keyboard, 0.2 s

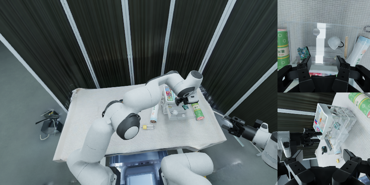R 513 752 364, -63 33 70, 27 94 -20, 85. L 307 824 555, -1 100 8, -99 0 -15, 53. Camera 1078, -2 77 63, 100 3 0

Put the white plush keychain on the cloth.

R> a1 f1 L> a4 f7 s5 q8 j1 x1
